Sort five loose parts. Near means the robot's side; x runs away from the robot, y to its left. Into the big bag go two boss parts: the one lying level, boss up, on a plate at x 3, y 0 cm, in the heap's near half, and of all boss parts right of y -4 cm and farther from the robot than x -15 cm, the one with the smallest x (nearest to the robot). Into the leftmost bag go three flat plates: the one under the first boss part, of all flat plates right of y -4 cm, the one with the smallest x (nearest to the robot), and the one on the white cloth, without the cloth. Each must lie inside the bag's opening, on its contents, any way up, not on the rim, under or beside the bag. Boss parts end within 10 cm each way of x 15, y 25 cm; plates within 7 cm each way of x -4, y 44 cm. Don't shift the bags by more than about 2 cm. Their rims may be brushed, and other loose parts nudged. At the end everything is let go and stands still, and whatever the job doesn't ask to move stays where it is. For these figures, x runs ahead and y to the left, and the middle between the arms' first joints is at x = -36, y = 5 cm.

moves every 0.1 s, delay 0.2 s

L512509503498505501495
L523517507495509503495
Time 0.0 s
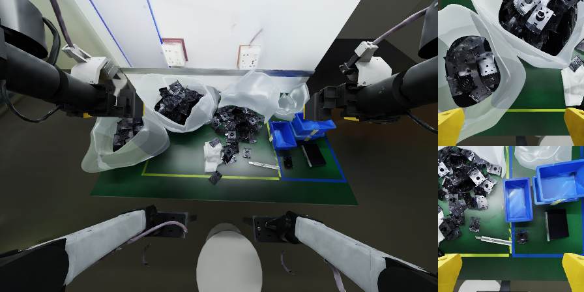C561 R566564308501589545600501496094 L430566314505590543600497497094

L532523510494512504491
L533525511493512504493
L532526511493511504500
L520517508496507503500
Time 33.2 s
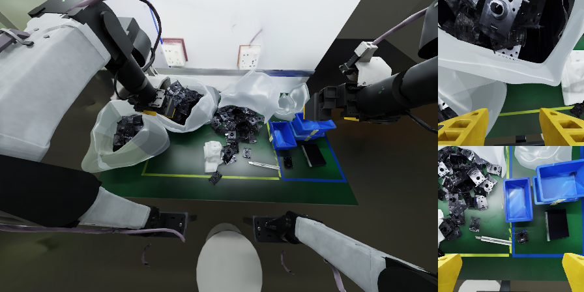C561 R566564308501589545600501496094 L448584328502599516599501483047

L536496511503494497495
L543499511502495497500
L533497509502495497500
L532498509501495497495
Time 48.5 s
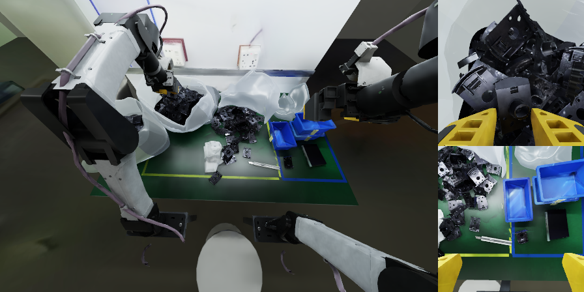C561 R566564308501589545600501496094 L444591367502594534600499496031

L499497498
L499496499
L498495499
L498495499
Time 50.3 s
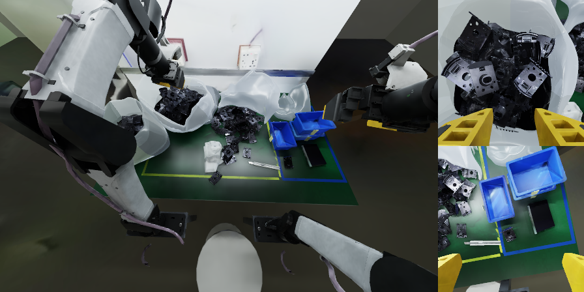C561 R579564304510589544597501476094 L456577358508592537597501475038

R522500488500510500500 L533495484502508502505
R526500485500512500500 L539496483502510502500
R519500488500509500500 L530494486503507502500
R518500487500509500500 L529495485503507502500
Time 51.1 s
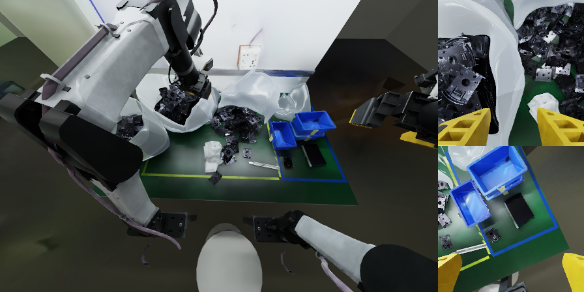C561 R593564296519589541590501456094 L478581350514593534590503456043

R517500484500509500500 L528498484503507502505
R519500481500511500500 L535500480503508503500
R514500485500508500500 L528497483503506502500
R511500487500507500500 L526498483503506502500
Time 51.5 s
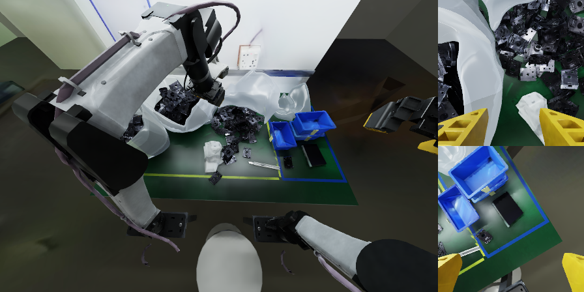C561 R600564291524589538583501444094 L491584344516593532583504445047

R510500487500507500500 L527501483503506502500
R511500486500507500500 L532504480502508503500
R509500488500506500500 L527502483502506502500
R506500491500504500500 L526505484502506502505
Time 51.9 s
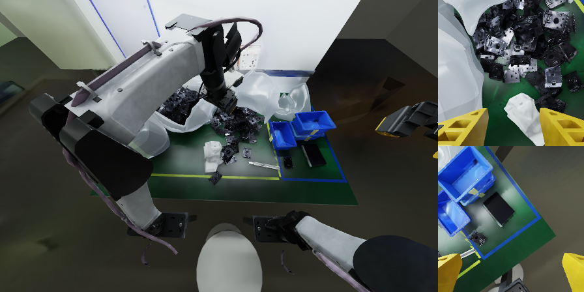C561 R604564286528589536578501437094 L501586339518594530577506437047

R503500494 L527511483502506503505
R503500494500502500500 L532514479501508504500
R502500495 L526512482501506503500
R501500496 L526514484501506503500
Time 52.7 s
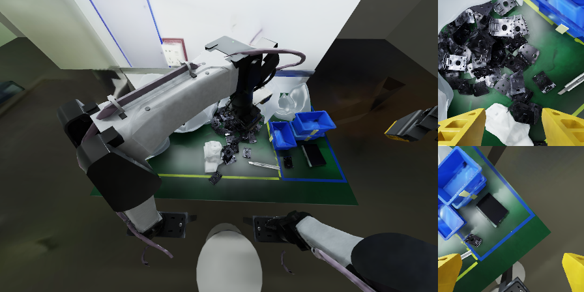C561 R607564283530589534574501433094 L521591326523593528563508423052

L528516484502507503505
L534519479502509504500
L526519483501507505500
L527518485501507504500
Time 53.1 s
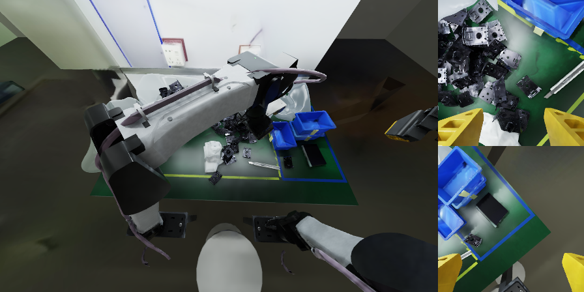C561 R607564283530589534574501433094 L530594320524593527556509417056

L530513486502508503500
L537511482503510502500
L532506485504508501500
L531506485504508501505
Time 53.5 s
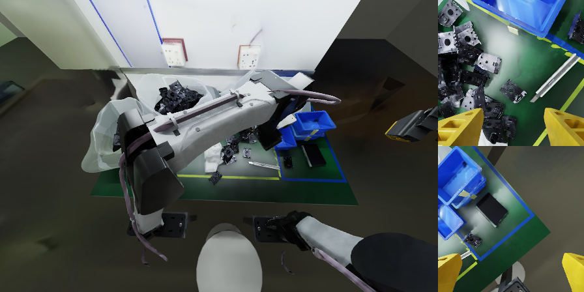C561 R607564283530589534574501433094 L537601314522595523549510413056

L534506487504508501505
L539509483504510501500
L530509485503508502500
L528512484503509502500
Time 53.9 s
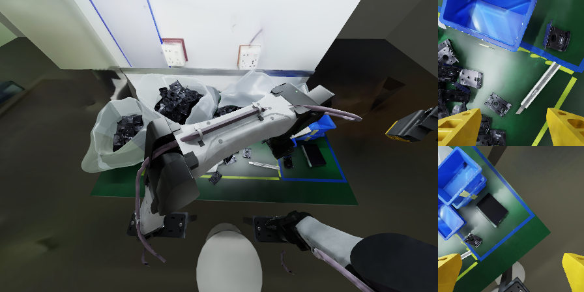C561 R607564283530589535574501433094 L547604308524595522540511409061

L531512485503509502500
L537515482503511502500
L528513485503509502500
L522517490503506502500
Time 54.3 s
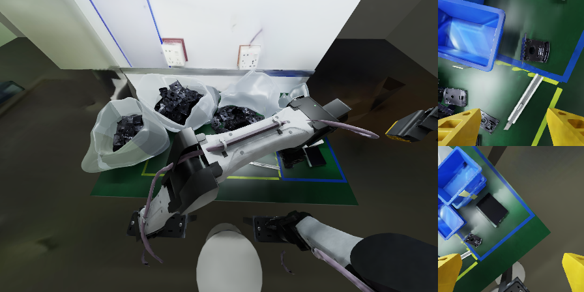C561 R607564283530589535574501433094 L558608302525595520529512405061

L519517497503504501500
L519518499503503500500
L517518498503502500500
L514515498502502500500
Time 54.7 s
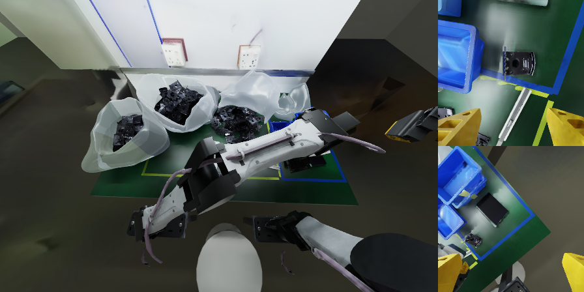C561 R607564283530589535574501433094 L564614299525595518523513403061

L513511499
L512509501
L510509501
L510509500
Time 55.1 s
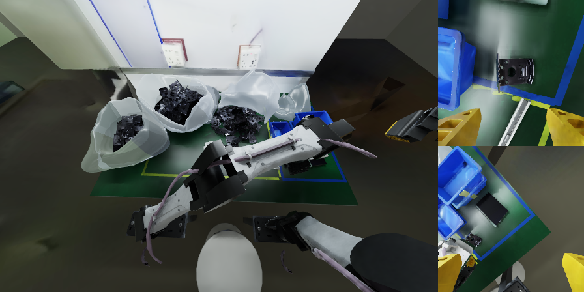C561 R607564283530589535574501433094 L567620299524595518521513403061

L509509500
L508512500
L507510500
L507505499
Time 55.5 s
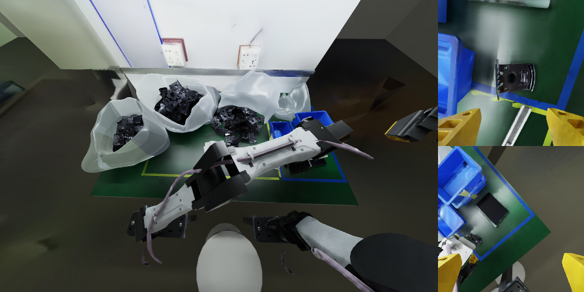C561 R607564283530589535574501433094 L568621299525595518521513403061

L506503499
L506502499
L505502499
L506502499
L506502499
L505502499
L506502499
L505502499
L506502499
L506502499
L506502499
L505502499
L509509500505500500500
L512517501507500500500
L512525501507501502505
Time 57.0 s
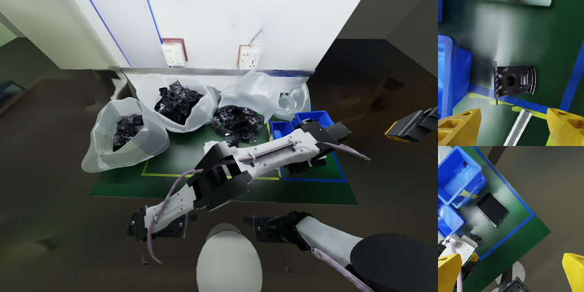C561 R607564283530589535574501433094 L569623300526595518521513403061

L508534499507501506505
L505535500505500507500
L505528502503500506500
L507514503503500503500
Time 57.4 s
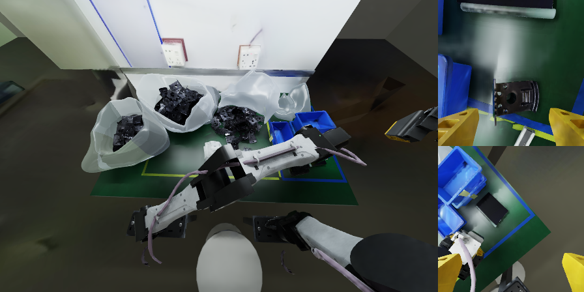C561 R607564283530589535574501433094 L572629300526594523521518404066

L508504503503500500500
L505503502503500500500
L504504501503500501500
L503504501503500501500
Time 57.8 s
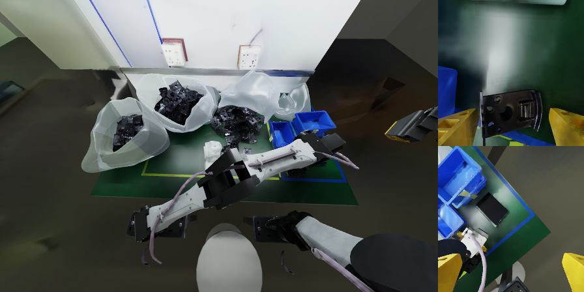C561 R607564283530589535574501433094 L573634301523594523520519404066

L503504501503500501500
L503503501503500501495
L503504501503500501495
L503503501503500501490
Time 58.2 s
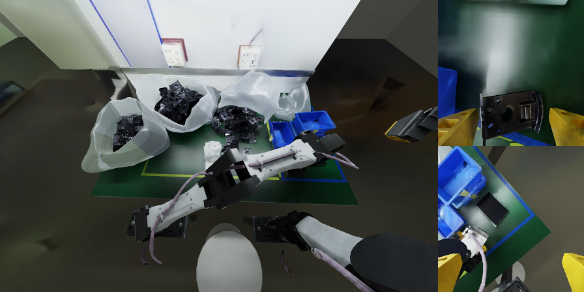C561 R607564283530589535574501433094 L574634301523594523520519404065

L503504500502500501490
L503503500502500501490
L503503500502500501490
L503503500502500501490
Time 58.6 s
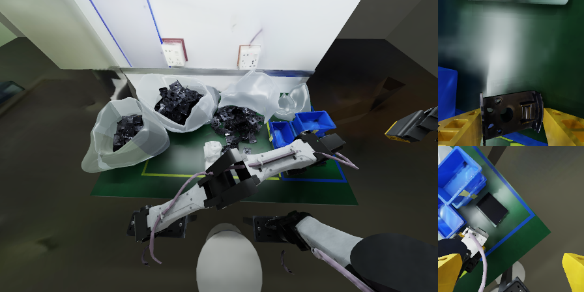C561 R607564283530589535574501433094 L574634301523594524520519404052

L503503500502500501495
L503503500502500501495
L504479500504500497495
L504455499505500493505
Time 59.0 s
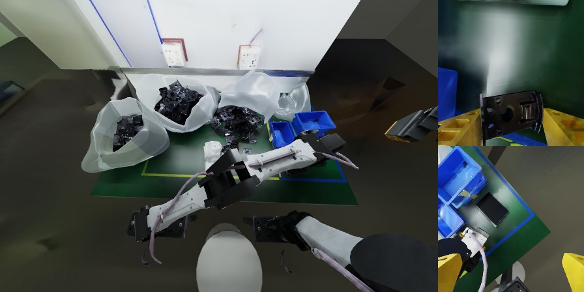C561 R607564283530589535574501433094 L574634301523594524520519404051

L498439496506500492500
L492424493506500491500
L488416492506500490500
L484421491506500491500
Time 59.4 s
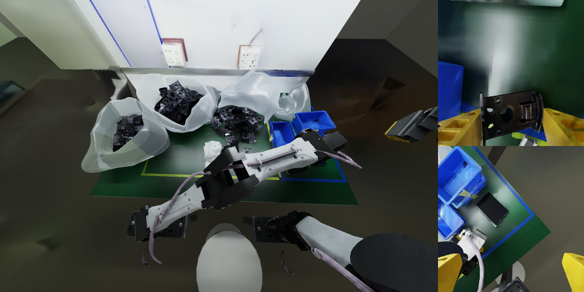C561 R607564283530589535574501433094 L572628301525594524520520404051

L483437491505500493500
L482451492505500496500
L487465493504500497500
L491473494504499498500
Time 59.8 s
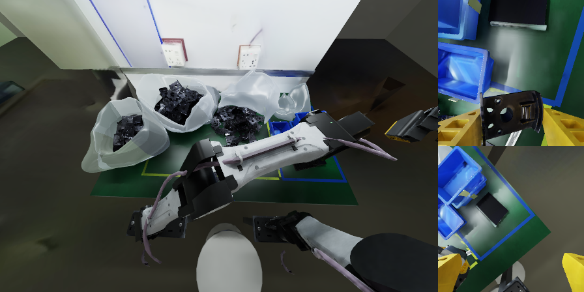C561 R607564283530589535574501433094 L568607299533590528522521405051

L494486495503499500500
L495495496502500502500
L496500495
L497501496501500502500
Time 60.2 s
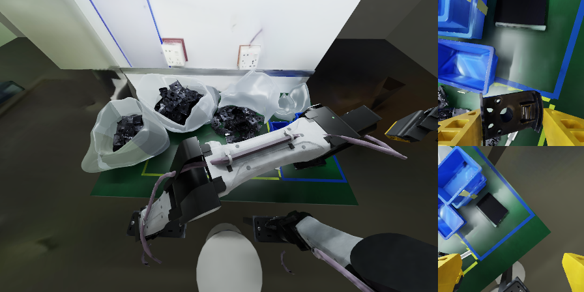C561 R607564283530589535574501433094 L566603298534590528522522405051

L498502496
L499501497502500502500
L499503497
L500504497501500502500
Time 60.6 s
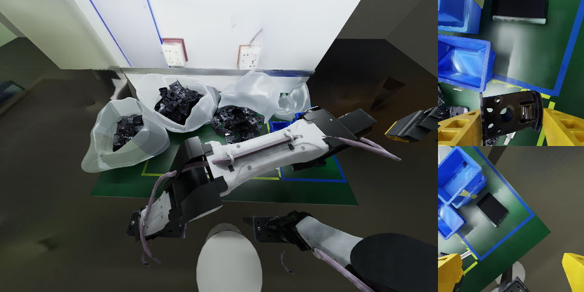C561 R607564283530589535574501433094 L565605298532591528522521405051

L500506497501500503500
L500506497501500503500
L500506497
L501505497
L501505498
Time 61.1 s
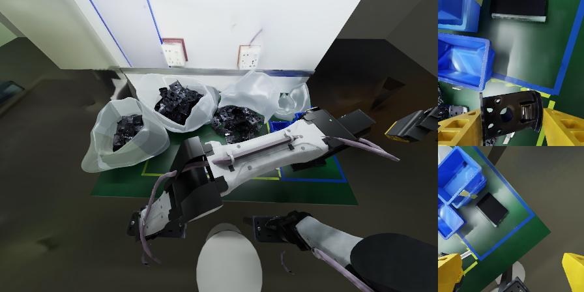C561 R607564283530589535574501433094 L564606298531591527522521405051

L501505497
L501505498
L501505498
L501505498
L501505498
L501505498
L501505498
L502504498
L502502498
L502498500
L502496501
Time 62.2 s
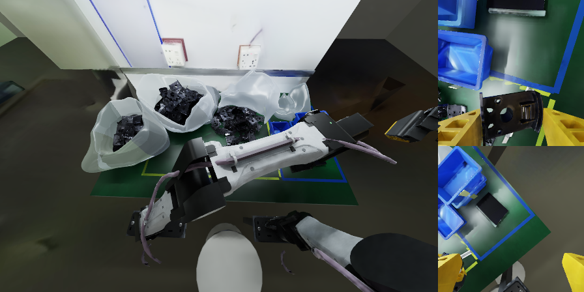C561 R607564283530589535574501433094 L564608297529592527521522405051

L502496501
L502496501
L502496501
L502496501
L502496501
L502496500
L493480507502498496500
L483465514503497494500
L472459520503496494500
L464454525503495494500
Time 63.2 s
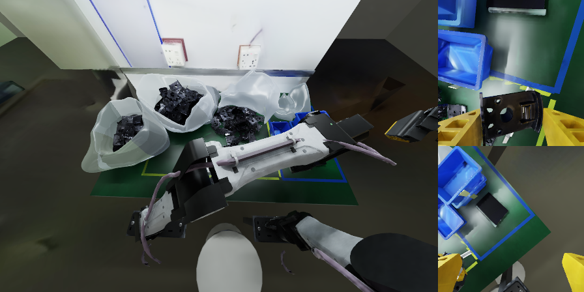C561 R607564283530589535574501433094 L564608297528592528521523405051

L461455527503494494500
L469467519502496496500
L468475515501497498500
L465478515500497499500
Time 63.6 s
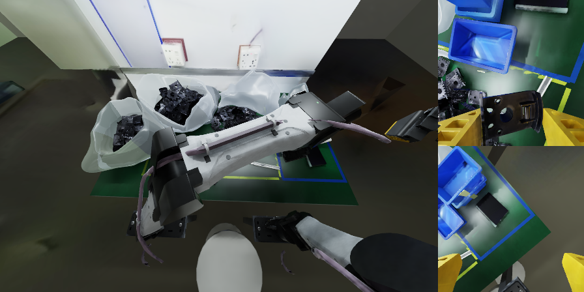C561 R607564283530589535574501433094 L556599304530590532526524407051

L458476519500496499500
L467476514500496498500
L466476513500497498500
L464479513499497499500
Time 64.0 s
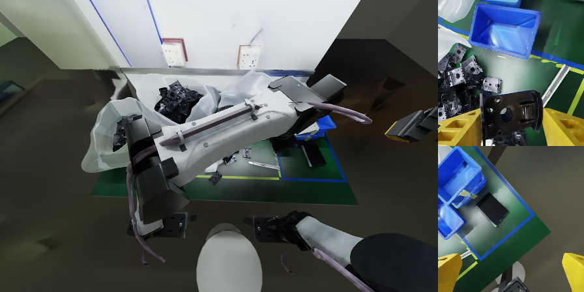C561 R607564283530589535574501433094 L546594312528590535531526409051

L458480515498497500500
L468482511499497499500
L469481510499498499500
L466482511499498499500
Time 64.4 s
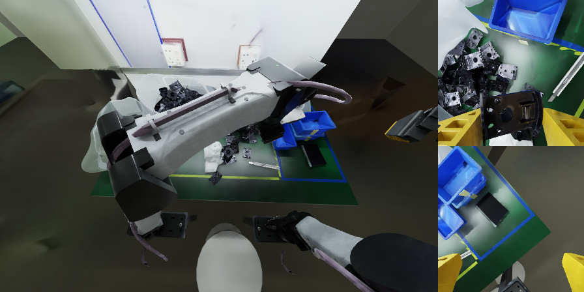C561 R607564283530589535574501433094 L535590318524590536536526410051

L461480514499497499500
L468480511500497498500
L469481509499498498500
L467482511499498498500
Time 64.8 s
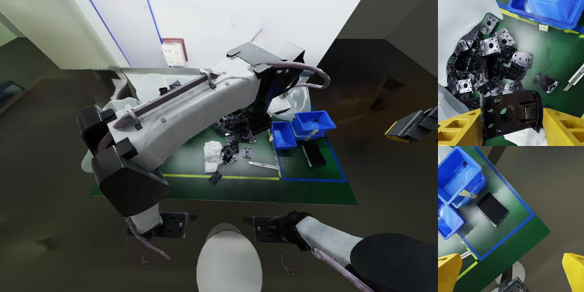C561 R607564283530589535574501433094 L526588324520591536539526412051

L462481515499497498500
L470480511500498497500
L472477511501498496500
L470476512501498496500
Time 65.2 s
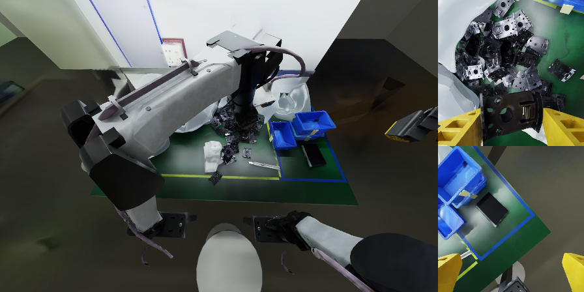C561 R607564283530589535574501433094 L516588330515593534542525413051

L465474516501498496500
L473475513502498495500
L475477513503498495500
L472480514502498496500
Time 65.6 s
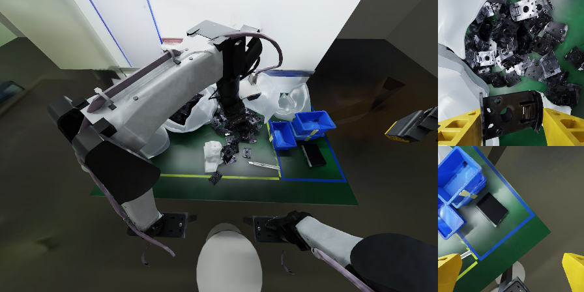C561 R607564283530589535574501433094 L506587336512594533546524415051

L467479517501498496500
L473480514502498496500
L475485514501498497500
L473490516500498497500
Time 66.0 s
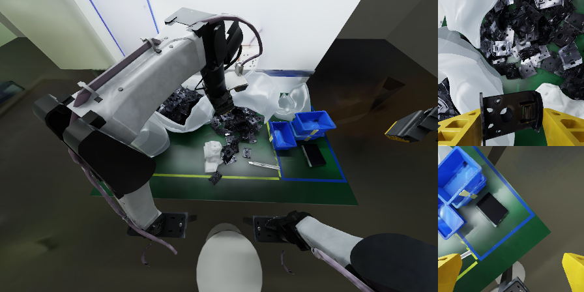C561 R607564283530589535574501433094 L496584342511593534550525417051

L469490521500498497500
L475496516
L476500516499498499500
L475500517499498498500
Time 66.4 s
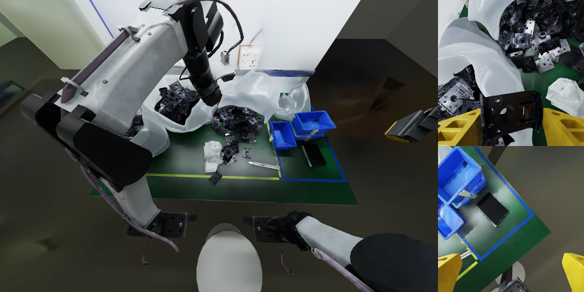C561 R607564283530589535574501433094 L486580348510593536554526420051

L470499522499498498500
L475499516499498498500
L476499517500498498500
L474499518502498497500
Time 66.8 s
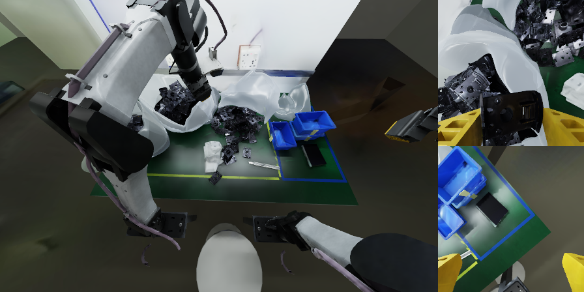C561 R607564283530589535574501433094 L477580355507593536557526422051

L469498522503498497500
L475499517502498497500
L478505516500498497500
L482509516499499497500
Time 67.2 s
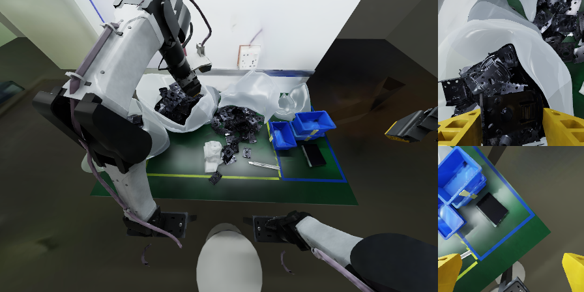C561 R607564283530589535574501433094 L469581360505592538559528424051

L483510516499499497500
L484509512
L490509507499500498500
L496509504
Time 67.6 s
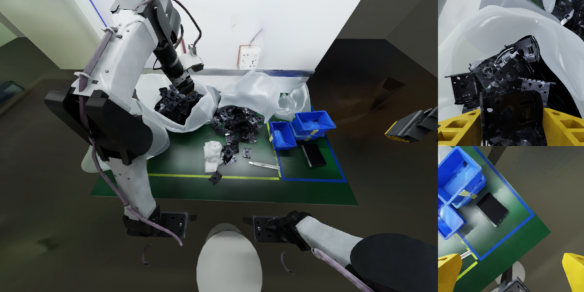C561 R607564283530589535574501433094 L460584366503593537562527426051

L498511503499501497500
L497515498497500497500
L497513498497500497500
L497510497497500497500
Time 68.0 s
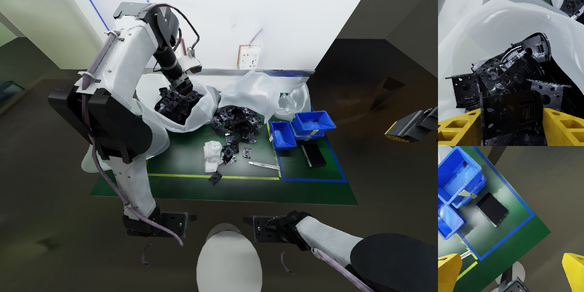C561 R607564283530589535574501433094 L459587368503592538562528426051

L498507497499500497500
L498509497499500497500
L498507495498500497500
L499502494499500497500
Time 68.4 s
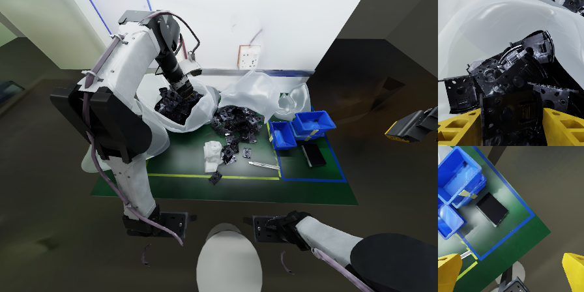C561 R607564283530589535574501433094 L458591369503593537562527426051

L500500494499501497515
L500500494499501497515
L500499494499500497509
L500498495500500497500
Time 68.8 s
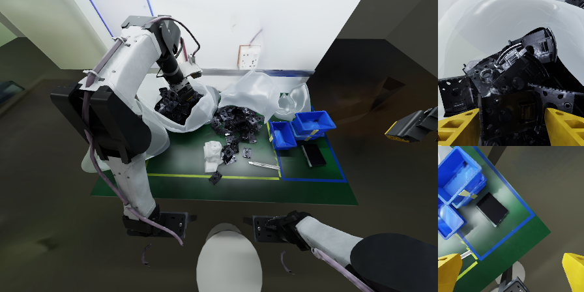C561 R607564283530589535574501433094 L458592369502593536562527426061

L500497495500500497500
L499496494500500497500
L499496494500500497500
L499496494500500497500
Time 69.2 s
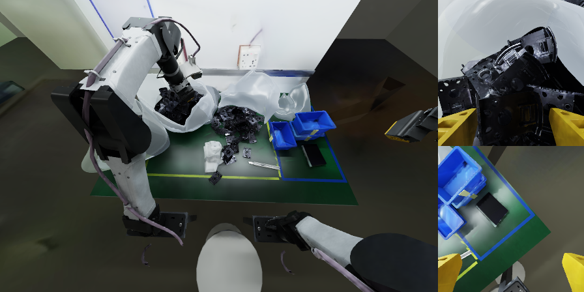C561 R607564283530589535574501433094 L458593369503593536562527426066

L499495494500500497500
L499495494
L499495494
L499495494
L499495494
L499495494
L499495494
L498495494
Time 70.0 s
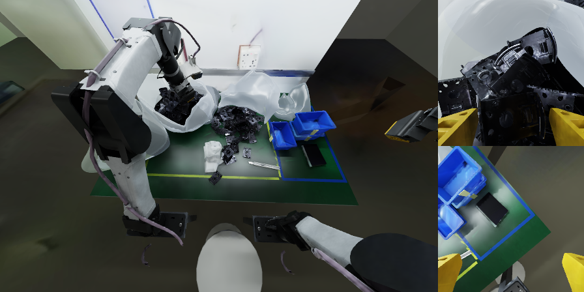C561 R607564283530589535574501433094 L458593369503593536562527426066

L498495495
L498495497
L498495498
L498495499
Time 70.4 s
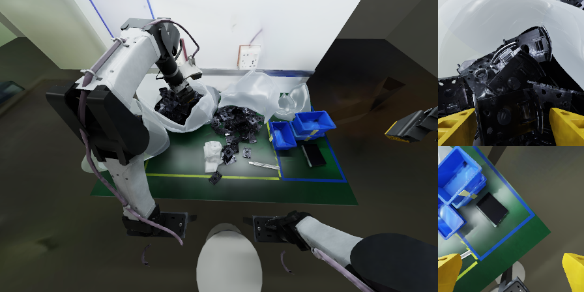C561 R607564283530589535574501433094 L458593368505594535562525425066

L498494499
L498495499
L498495500
L498495500
L498495500
L498495500
L498495500
L497472494502497499500
L497450488504494498500
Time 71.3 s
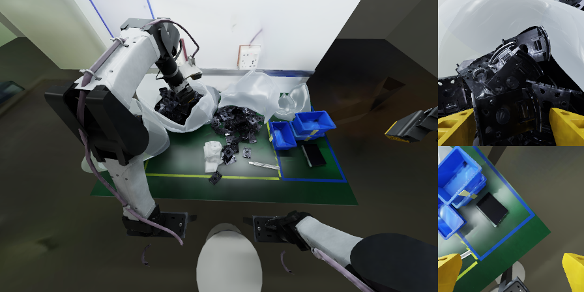C561 R607564283530589535574501433094 L459593368505594535562524425066

L511440481507489496500
L527444478510484494500
L537465474505484494500
L543480476503485494500
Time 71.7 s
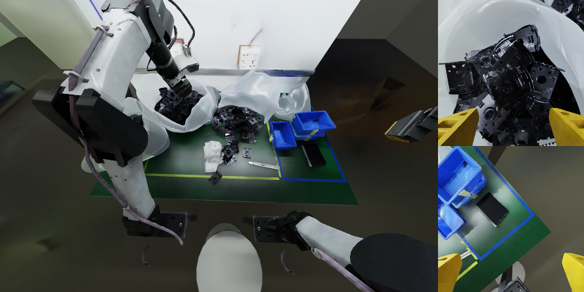C561 R607564283530589535574501433094 L459582362505593535567523429066

L539495478499485495500
L524503486497488497500
L523506486497488498495
L527508485496488498495
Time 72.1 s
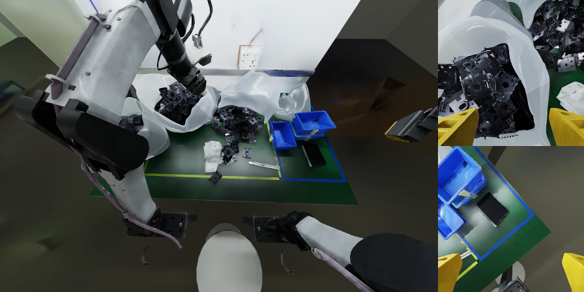C561 R607564283530589535574501433094 L473575354508592538575519437066

L534511481495487498500
L527508485497490498500
L525513486496489498500
L526516485496488498500
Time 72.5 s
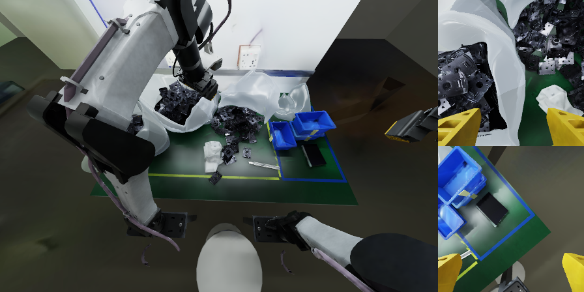C561 R607564283530589535574501433094 L483578348508594534581514442061

L533516483496488497500
L527511486497490498500
L526513487497490498495
L526519486495489499495
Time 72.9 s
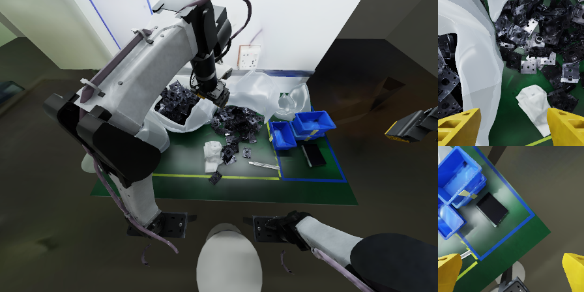C561 R607564283530589535574501433094 L492583342508596528585508448061

L532525482492489500500
L527522487493491500500
L527529488492490501495
L529531487493490501495
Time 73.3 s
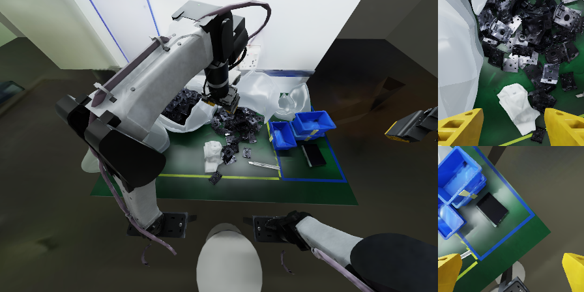C561 R607564283530589535574501433094 L499584337509596526589504454057

L533534483492490500500
L528532485493491501500
L527535486492490501500
L529537484491490501500
